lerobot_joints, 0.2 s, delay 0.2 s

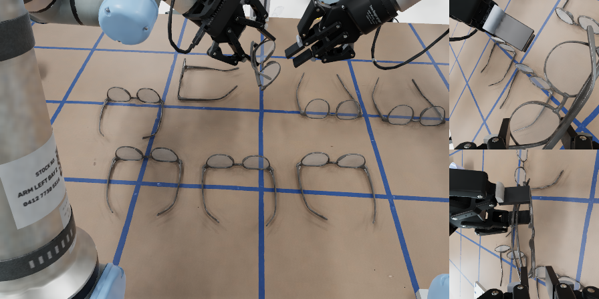R joints 89 -86 118 -120 -42 -8, 463 -46 208, -2 74 -67, 10 -67 -74, 20. L joints -94 -105 -117 -32 44 -226, 532 12 177, 15 -74 -66, -53 51 -68, 53. Camera -134 47 572, 69 4 -72, 6 -100 1
{"right_j1.pos": 89.3, "right_j2.pos": -85.8, "right_j3.pos": 117.5, "right_j4.pos": -120.1, "right_j5.pos": -42.5, "right_j6.pos": -7.9, "right_grip.pos": 23, "left_j1.pos": -93.6, "left_j2.pos": -104.8, "left_j3.pos": -116.9, "left_j4.pos": -32.2, "left_j5.pos": 43.6, "left_j6.pos": -226.1, "left_grip.pos": 60}

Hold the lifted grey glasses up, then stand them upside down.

{"right_j1.pos": 93.0, "right_j2.pos": -81.8, "right_j3.pos": 119.4, "right_j4.pos": -131.1, "right_j5.pos": -42.5, "right_j6.pos": -0.9, "right_grip.pos": 21, "left_j1.pos": -93.6, "left_j2.pos": -104.8, "left_j3.pos": -116.9, "left_j4.pos": -32.2, "left_j5.pos": 43.6, "left_j6.pos": -226.1, "left_grip.pos": 14}
